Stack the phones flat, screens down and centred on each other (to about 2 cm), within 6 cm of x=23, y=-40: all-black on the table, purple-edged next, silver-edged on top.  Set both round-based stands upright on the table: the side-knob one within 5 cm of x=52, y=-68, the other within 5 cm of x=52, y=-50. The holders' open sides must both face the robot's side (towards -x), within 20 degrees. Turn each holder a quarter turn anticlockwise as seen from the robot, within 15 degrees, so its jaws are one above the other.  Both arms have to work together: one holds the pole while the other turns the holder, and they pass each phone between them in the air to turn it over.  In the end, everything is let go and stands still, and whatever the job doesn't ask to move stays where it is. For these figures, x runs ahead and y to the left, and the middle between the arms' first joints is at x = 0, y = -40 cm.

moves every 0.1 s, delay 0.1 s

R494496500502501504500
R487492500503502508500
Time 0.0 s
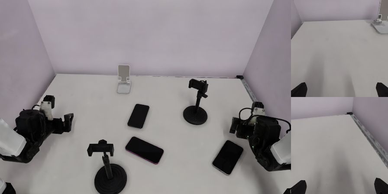C542 R606651381518534592598503479094 L413650386510534594599499490095

R472482500508506519500
R459470500512510528500
R452459501516514537500
R454453502518518542500
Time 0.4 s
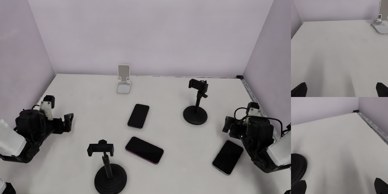C542 R595649379513533593596518480094 L413650386510534594599499490095

R459452504518521545481
R462455503517522546481
R463458503516523547487
R464459504515523547500
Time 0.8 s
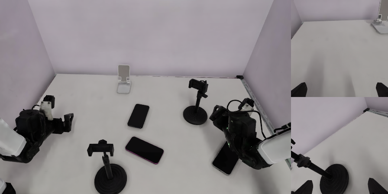C542 R577637380512524596578557476076 L413650386510534594599499490095

R463461506515523547500
R462466508514523546500
R462475511513522544500
R462481512512521542500
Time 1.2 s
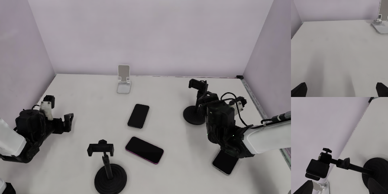C542 R561624383518517597541588477076 L413650386510534594599499490095

R472486510510518534500
R481489507508515527500
R494494502505511516500
R500497500503508508500
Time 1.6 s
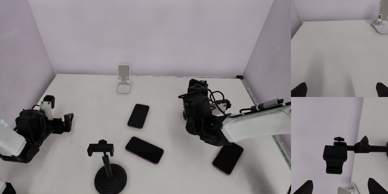C542 R551620387525515596507598483076 L413650386510534594599499490095

R502498499501506503500
R501497499501504501500
R500497499500503500500
R499496500
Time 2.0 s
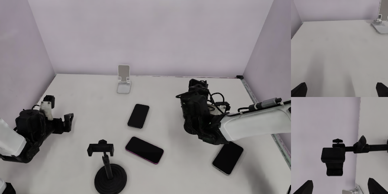C542 R551621387528516595501599484076 L413650386510534594599499490095

R499496500
R499497500
hold
hold
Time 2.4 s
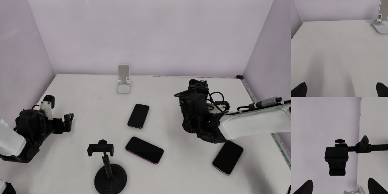C542 R551619387530515594500599484076 L413650386510534594599499490095

hold
hold
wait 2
R503498512
R506497521501498501500
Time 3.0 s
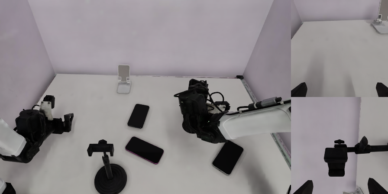C542 R551620387530515594501599484076 L413650386510534594599499490095

R508496527
R510497528500497500500
R507496525501496500500
R503496521501495500500
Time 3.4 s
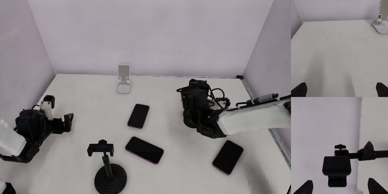C542 R554620392531516594501599483076 L413650386510534594599499490095

R501497518501495501500
R501496516501496501500
R501495515501496501500
R501498513501497501500
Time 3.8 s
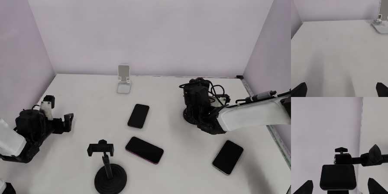C542 R554620396530516594501599483076 L413650386510534594599499490095

R502500512501497500500
R502502511501497500500
R501500509502497500500
R501497508502497501500
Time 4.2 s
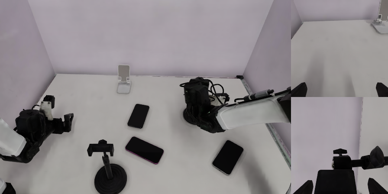C542 R555621399529517594501598482076 L413650386510534594599499490095

R501496506502497501500
R501496505
R502496505
R502496505
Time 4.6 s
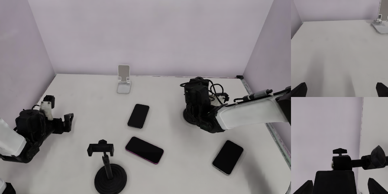C542 R554621399528516595501599483076 L413650386510534594599499490095

R502497504
R501498502
hold
hold
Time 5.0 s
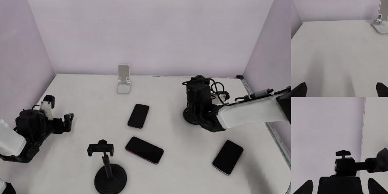C542 R555620401526515595500599484076 L413650386510534594599499490095

hold
R501501499
R502501499
R502502499
R501501499
R502502499
R501502499
R501501499
R501501499
R501501499
R501501499
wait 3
R501500499500501500460
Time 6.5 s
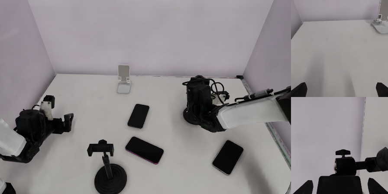C542 R555621401526515595501599484076 L413650386510534594599499490095

R501500499500501500460
R501500499500501500460
R501500499500501500475
R501500499500501500479
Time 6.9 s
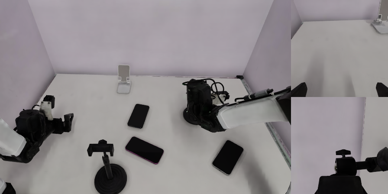C542 R555620401526515595501599484035 L413650386510534594599499490095

R501500499500501500479
R501500499500501500479
R501495499 L509498500501504499500
R501489499 L518496501501507499500
R501474500 L542489502503516497500
R501459500 L563483504505525495500
